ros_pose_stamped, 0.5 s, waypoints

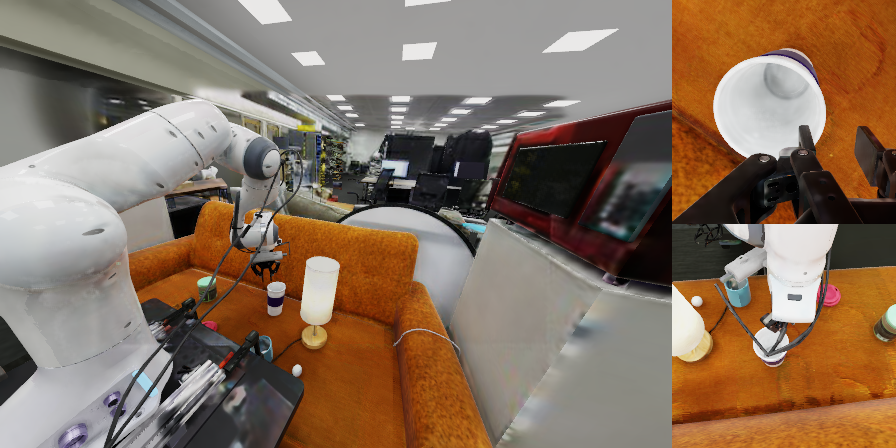R 545 144 198, -4 -7 -100, -66 75 -2, 33. Camera -65 -427 817, 87 33 -35, 39 -92 10
pose: {position: {x: 0.5448, y: 0.1440, z: 0.1978}, orientation: {x: 0.353, y: -0.935, z: 0.025, w: 0.034}}
gripper: {position: 0.0330}

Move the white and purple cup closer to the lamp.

pose: {position: {x: 0.5419, y: 0.1365, z: 0.1383}, orientation: {x: 0.343, y: -0.938, z: 0.024, w: 0.049}}
gripper: {position: 0.0341}
